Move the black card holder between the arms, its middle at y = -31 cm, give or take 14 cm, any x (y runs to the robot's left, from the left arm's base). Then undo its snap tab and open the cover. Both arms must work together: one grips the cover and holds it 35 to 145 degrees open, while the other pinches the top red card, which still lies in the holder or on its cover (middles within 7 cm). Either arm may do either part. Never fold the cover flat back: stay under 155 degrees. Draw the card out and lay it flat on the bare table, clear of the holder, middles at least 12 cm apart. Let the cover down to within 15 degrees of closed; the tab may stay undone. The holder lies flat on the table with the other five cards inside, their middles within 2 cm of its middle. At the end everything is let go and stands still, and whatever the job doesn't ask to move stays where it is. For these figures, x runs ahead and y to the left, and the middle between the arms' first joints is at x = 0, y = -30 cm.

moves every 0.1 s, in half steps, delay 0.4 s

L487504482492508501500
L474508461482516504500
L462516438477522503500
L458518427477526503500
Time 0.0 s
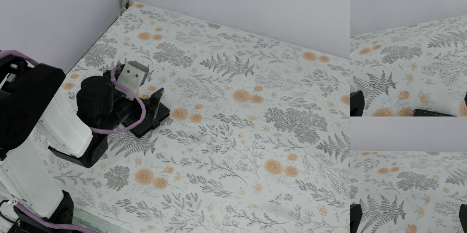C552 R619647340527517595596503472091 L483654397546521586586512451092

L473536425476530504500
L482556425472532506500
L491556430473532503500
L494550437477528503500
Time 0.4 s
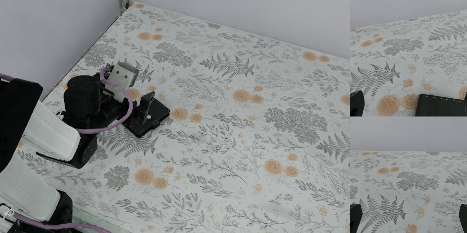C552 R619647340527517595596503472091 L475652392548525584585510449092

L499538444481526502500
L503528453487524501500
L508524464489522500500
L511526471491518500500
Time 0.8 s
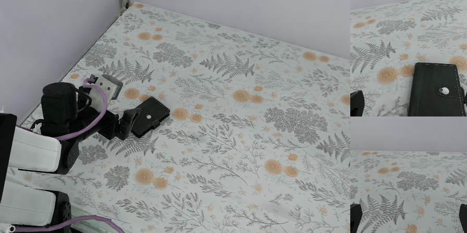C552 R619647340527517595596503472091 L470659383554537576581504441092

L514526478491518500500
L512526484493514499500
L510522487494514501500
L509516490497512499500
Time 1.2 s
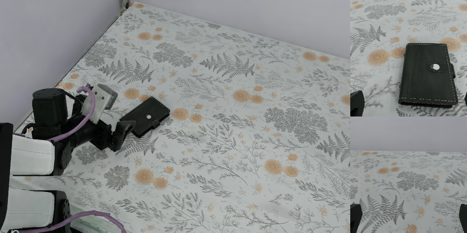C552 R619647340527517595596503472091 L469663379558541570576502435092

L508506494502512499500
L509500496502510499500
L508492499506508499500
L509488500508508499500
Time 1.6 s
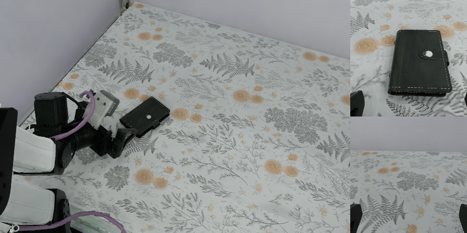C552 R619647340527517595596503472091 L469668377561546565574498433092

L507488501505508498500
L509488500505508498500
L509488500505506498500
L507490501505506498500
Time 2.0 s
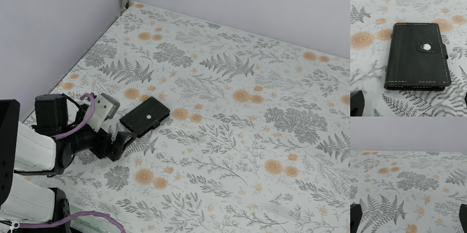C552 R619647340527517595596503472091 L469669376561547564573497432092

L507490501505506498500
L507490501505506498500
L509490500505506498500
L507490501505506498500
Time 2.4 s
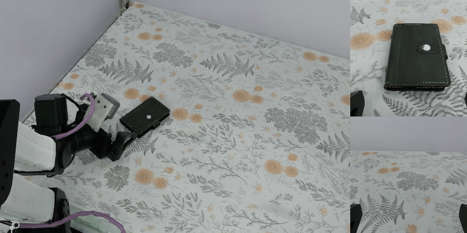C552 R619647340527517595596503472091 L469669376561546564573498432092

L506490499505506498500
L506490499505506498500
L517498508505506498500
L526506515505506498500
L525508517505504498500
L523504522506502499500
L517492528511500500500
L515492528511500500500
L515494528511500500500
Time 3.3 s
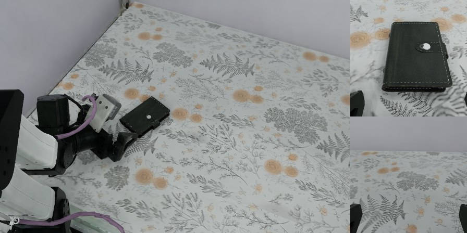C552 R619647340527517595596503472091 L471673377563548561571495430092

L513488529513500499500
L514486531513500499500
L515484533513500499500
L514486531512500497500
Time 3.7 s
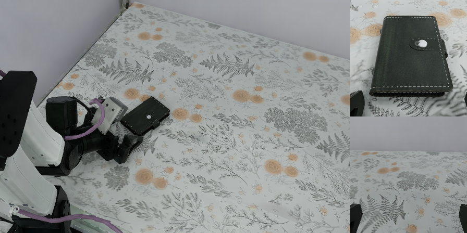C552 R619647340527517595596503472091 L473675377563549561571495430092

L510486528510500498500
L509486525508498499500
L507484521506500499495
L506484519506500499495
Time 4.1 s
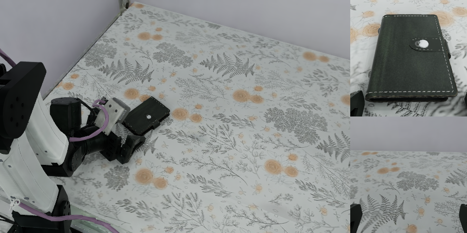C552 R619647340527517595596503472091 L474676379563547562571497430092

L506484519505500498490
L506486519505500498490
L506484519506500499490
L506484519506500499490
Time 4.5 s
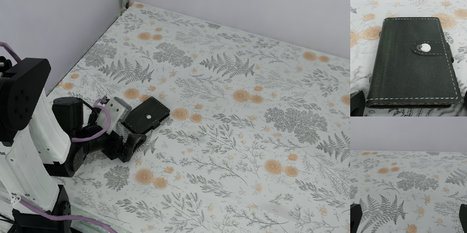C552 R619647340527517595596503472091 L474676379563547562572497430088

L507484516506502499490
L507484516505502498490
L507484516505502498495
L509484516505502498495
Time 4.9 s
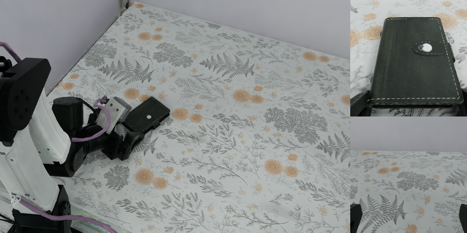C552 R619647340527517595596503472091 L474676380562547563572497431075

L507484516505502498495
L507484516505502498505
L507484516505502498500
L509484516505502498500
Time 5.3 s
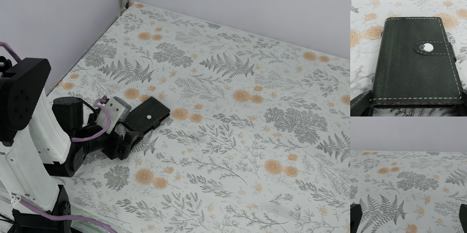C552 R619647340527517595596503472091 L474676380562547563572497431074

L509484516505502498500
L509486516506502499500
L508486514506502499500
L507486515506502499500
L507486515508502499500
L507486515506502499500
L507484515508502499500
L507486515506502499500
L507486515506502499500
R487496499492486497495 L517462508506498499500
R474492496486470493495 L524440500505492498500
R459486496483462490490 L544430485505490498500
R451478498484458488490 L553434472504486498500
R444480503484458488490 L554462458496484500500
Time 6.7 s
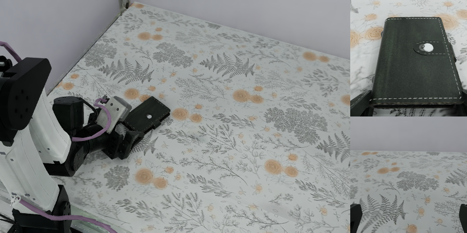C552 R619647339527518595596503472090 L474676380562547563572497431074

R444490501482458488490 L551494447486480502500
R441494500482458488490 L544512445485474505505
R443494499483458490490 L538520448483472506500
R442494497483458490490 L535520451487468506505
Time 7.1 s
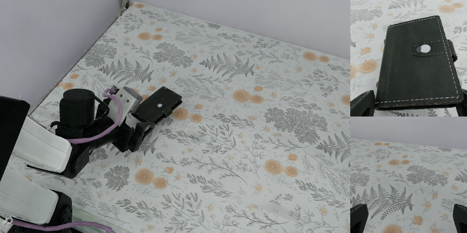C552 R613646338513525596599498487077 L486661377564539566571502429070

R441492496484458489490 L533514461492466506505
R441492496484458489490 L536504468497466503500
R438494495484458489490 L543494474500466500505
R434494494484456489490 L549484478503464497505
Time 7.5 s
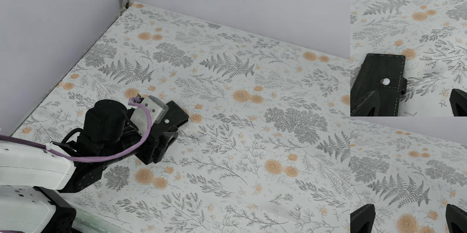C552 R607647336498534594600494505063 L497661365563544564572499430065

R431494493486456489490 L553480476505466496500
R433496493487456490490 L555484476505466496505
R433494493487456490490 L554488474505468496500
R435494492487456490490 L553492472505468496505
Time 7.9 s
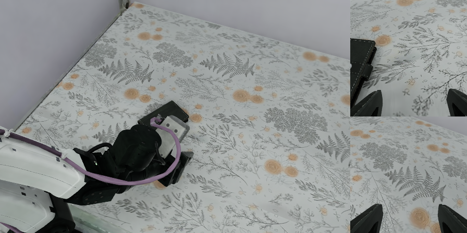C552 R599648335483544588597491523048 L508664355557549566576500435057

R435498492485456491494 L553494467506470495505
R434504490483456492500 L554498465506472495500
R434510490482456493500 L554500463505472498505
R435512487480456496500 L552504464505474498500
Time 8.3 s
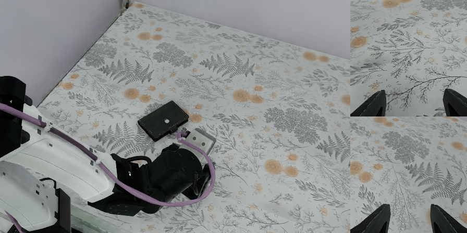C552 R593648334472550582592488538035 L518664348552549570580499440052

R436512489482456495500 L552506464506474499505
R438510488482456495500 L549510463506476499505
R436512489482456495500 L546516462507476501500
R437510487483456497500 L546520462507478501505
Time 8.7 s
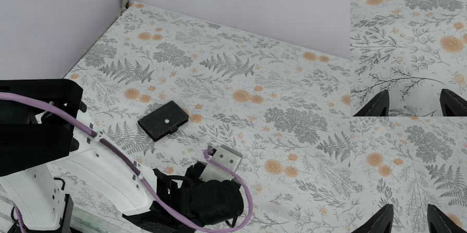C552 R586650333461558571583488555033 L530666340548549573584498446046

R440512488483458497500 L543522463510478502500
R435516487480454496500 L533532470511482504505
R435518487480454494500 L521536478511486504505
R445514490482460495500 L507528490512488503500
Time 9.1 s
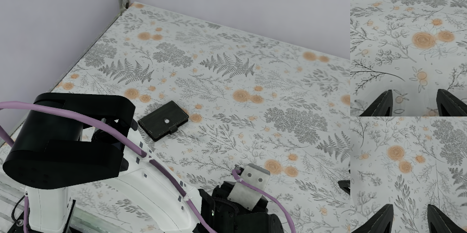C552 R579653332452566558571490570033 L541670332544550575588496452040

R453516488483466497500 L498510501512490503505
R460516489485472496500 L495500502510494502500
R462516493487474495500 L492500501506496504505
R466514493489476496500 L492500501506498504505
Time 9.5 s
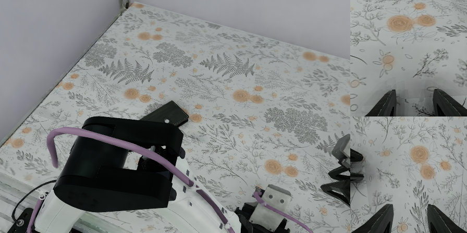C552 R570657332444573540554495584033 L548676327539549578590497457034

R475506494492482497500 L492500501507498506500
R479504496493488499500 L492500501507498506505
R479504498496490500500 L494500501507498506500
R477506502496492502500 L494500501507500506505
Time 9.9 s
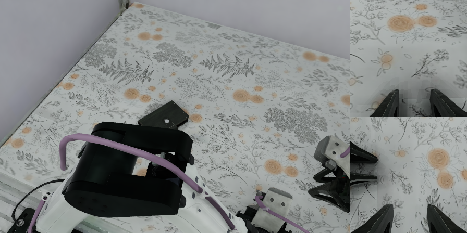C552 R566660331442576531545498589033 L548676327538548579591496458027

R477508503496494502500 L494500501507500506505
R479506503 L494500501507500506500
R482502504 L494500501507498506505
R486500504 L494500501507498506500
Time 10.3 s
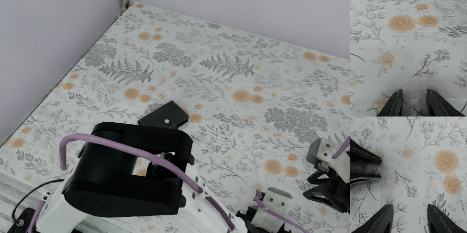C552 R564661331442577528543499590033 L548676327538548579591496459023

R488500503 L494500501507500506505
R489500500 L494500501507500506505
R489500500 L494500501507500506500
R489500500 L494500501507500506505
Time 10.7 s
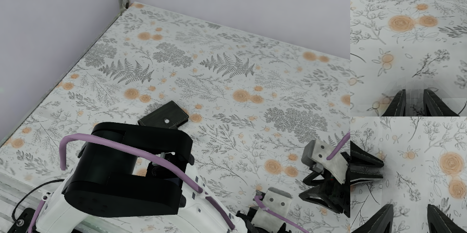C552 R563662331442577527541499591033 L548676327538548579591496459016

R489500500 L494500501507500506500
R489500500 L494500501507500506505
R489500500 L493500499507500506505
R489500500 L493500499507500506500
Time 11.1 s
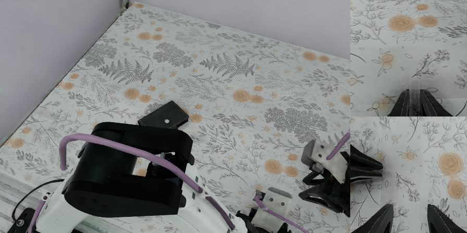C552 R563662331442577527541499591033 L548676327538548579591496459011

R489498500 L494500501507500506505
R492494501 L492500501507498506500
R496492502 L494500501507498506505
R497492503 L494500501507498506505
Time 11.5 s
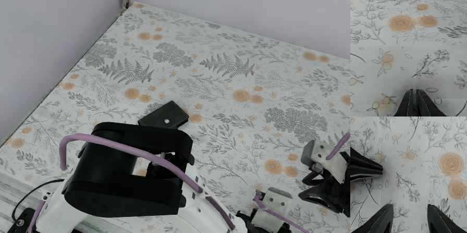C552 R563663331442577526541500591033 L548676327538548579591496459005

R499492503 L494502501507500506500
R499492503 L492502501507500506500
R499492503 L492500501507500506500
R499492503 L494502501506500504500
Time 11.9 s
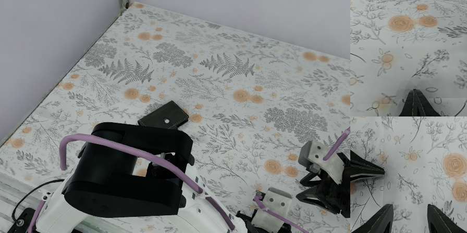C552 R562663331442577525541501591033 L548676327538548579591496459000

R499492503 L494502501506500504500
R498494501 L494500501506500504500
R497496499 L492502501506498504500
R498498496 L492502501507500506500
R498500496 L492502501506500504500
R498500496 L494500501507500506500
